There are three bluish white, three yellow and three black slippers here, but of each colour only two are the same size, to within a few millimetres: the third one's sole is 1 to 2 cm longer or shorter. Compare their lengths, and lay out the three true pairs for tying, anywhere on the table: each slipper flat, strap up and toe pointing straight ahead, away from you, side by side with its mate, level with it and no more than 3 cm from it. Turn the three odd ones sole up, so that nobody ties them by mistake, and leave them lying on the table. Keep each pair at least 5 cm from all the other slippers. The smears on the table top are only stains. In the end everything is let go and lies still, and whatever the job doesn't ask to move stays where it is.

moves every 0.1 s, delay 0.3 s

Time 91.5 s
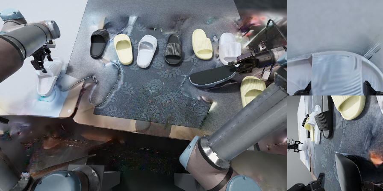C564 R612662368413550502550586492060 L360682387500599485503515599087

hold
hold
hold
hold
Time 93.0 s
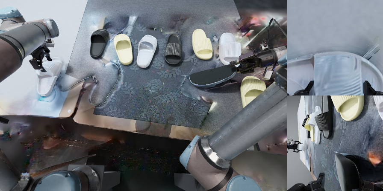C564 R615661369414550502550586492060 L360679387500599485502515599087

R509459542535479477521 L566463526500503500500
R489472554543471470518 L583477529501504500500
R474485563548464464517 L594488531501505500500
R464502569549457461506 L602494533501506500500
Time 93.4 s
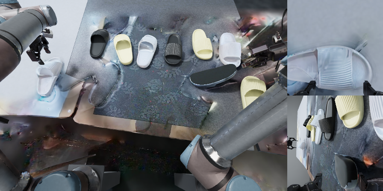C564 R624652372417556503556583504070 L366666391500599485503515599087

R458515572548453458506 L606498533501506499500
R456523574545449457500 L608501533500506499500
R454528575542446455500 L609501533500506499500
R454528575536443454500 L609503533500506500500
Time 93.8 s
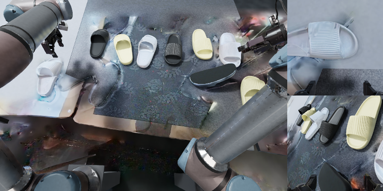C564 R621648384432573507568560542087 L384662398499599486506514599087

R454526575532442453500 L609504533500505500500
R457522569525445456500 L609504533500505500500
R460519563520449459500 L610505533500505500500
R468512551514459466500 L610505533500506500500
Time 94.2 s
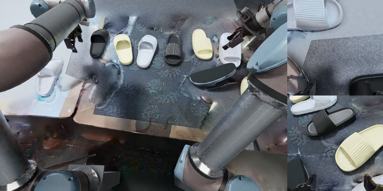C564 R611654402458590513554512584087 L410661405499599487511513598087

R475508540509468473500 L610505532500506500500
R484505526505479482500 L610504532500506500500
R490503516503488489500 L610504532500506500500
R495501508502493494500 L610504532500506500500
